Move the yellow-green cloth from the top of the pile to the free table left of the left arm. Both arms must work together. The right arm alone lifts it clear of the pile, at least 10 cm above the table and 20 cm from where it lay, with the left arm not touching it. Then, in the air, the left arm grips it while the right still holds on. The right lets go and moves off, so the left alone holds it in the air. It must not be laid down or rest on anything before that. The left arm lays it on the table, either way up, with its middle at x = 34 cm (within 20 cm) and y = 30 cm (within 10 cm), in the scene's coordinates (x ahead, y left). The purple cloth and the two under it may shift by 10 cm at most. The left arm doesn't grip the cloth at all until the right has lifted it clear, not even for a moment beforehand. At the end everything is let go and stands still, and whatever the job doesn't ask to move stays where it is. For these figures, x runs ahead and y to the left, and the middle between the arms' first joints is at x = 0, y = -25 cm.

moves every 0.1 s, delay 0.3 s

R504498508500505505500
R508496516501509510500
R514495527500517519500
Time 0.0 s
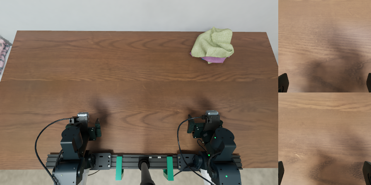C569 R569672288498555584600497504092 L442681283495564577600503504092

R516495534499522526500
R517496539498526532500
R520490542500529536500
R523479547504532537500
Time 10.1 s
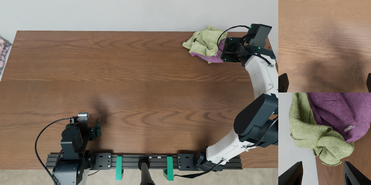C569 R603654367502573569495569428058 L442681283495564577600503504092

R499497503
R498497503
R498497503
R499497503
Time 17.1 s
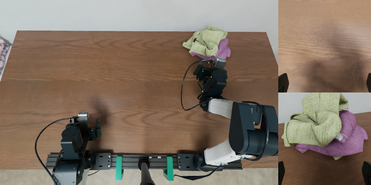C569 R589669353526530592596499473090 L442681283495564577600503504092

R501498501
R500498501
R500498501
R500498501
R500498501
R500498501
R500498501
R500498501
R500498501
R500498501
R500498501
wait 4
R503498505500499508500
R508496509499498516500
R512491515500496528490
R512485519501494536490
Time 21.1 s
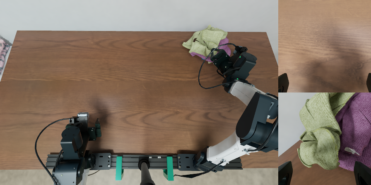C569 R599666368492541591576561479072 L442681283495564577600503504092

R496508520
R497507517
R497505510499502499495
R498503505499501498495
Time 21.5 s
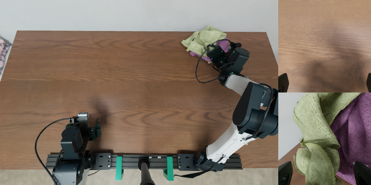C569 R598671377490541591574564479072 L442681283495564577600503504092

R498502502499501498490
R498503501499501499490
R497504500499501499490
R497504500499501499490
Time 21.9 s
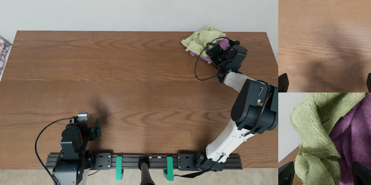C569 R598671380490540591574564479066 L442681283495564577600503504092

R497504500499501499490
R498504500499501499490
R499503499499500499490
R500503499499500500490
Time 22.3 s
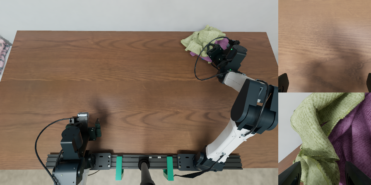C569 R597671380491541591574564479050 L442681283495564577600503504092

R500502499499500500490
R500502499499500500490
R500501499500500500490
R500501499500500500490
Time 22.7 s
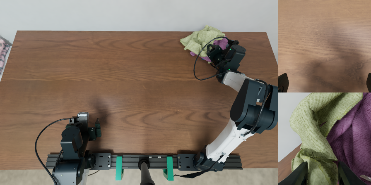C569 R597672380492541591574563478035 L442681283495564577600503504092

R500501499500500500490
R500502499500500500490
R500501499500500500491
R500502499500500500493
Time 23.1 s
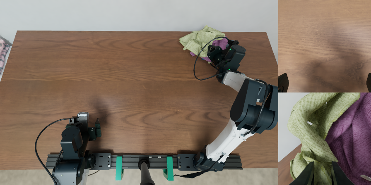C569 R597672380492541591574563478020 L442681283495564577600503504092

R500502499500500500494
R500502499499500500495
R500502499499500500495
R500502499499500500495
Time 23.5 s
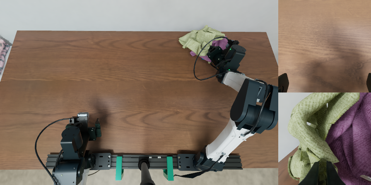C569 R597672380492541591574563478011 L442681283495564577600503504092

R500502499499500500505
R500502499
R500502499
hold
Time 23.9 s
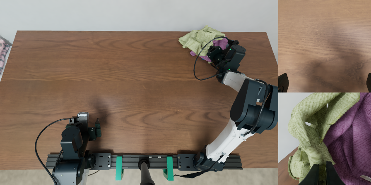C569 R597672380492541591574563478010 L442681283495564577600503504092

hold
hold
hold
hold
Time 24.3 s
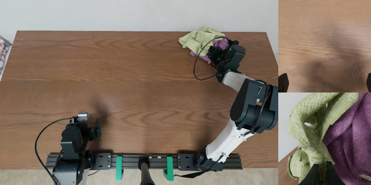C569 R597672380492541591574563478010 L442681283495564577600503504092

hold
hold
hold
hold
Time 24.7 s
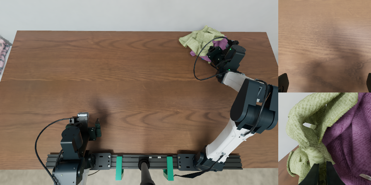C569 R597672380492542591574563478010 L442681283495564577600503504092

hold
R500499499500500500526
R501499499500500500526
R503492490501500500516
R506485481
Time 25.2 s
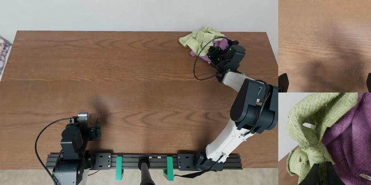C569 R597672380492542591574563478016 L442681283495564577600503504092

R511472474497498505509
R517454474495496510508
R519443482498495511509
R515437493503493511505
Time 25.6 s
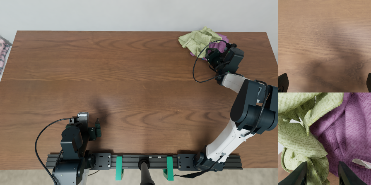C569 R596676376491547588573563473039 L442681283495564577600503504092

R506443503508493506500
R501452506510494503500
R499461507510496500500
R499464506509497499500
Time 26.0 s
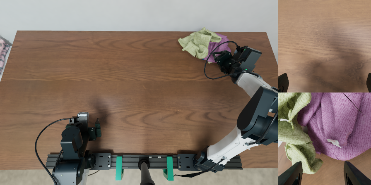C569 R603672367484558580565567464049 L442681283495564577600503504092

R501464506509498499500
R502464506509498499500
R502468506508498499500
R503478504505499499500
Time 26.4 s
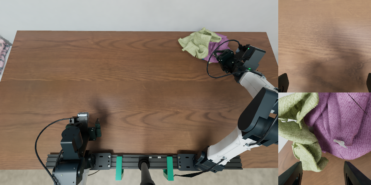C569 R602670367480557580564569466049 L442681283495564577600503504092

R502491502
hold
R500503499
R501503499
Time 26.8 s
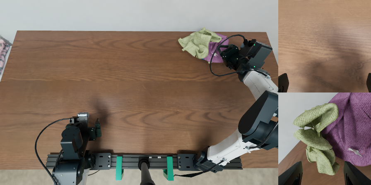C569 R603661369479551584565571473049 L442681283495564577600503504092

R501503499
R500503499
R500503500
R500503500
R500503500
R500502500
R500502500
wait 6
R491500496500508502500
R482499493500515504500
R467501487500527509509
R458500486500535512509
R458505488499542515510
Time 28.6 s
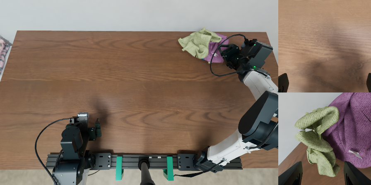C569 R602660369482550585565571472049 L442681283495564577600503504092

R467510492499548516506
R474517497500551516508
R478521500501553515505
R482526504501553514507
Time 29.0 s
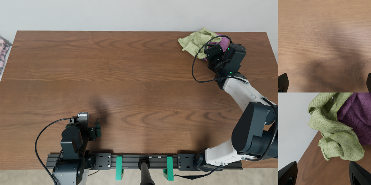C569 R584659367499549587550576458062 L442681283495564577600503504092

R483525510503552512505
R490516509506545509505
R494508508510538507500
R503503503510526504500
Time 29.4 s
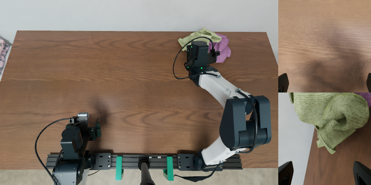C569 R570666369529556578518577439072 L442681283495564577600503504092

R505502501508517502500
R506504498504510500500
R503505498502507500500
R502508498500505499500
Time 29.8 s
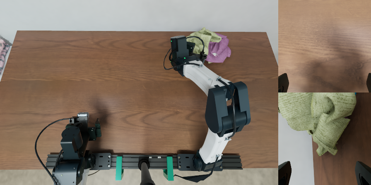C569 R566669372548555568493580440075 L442681283495564577600503504092

R501508498500503499500
R500508498
R499505498
R499504499
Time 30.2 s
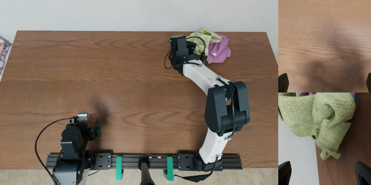C569 R567668372551554567489581443075 L442681283495564577600503504092

R500504499
R500503499
R500502499
R500502498
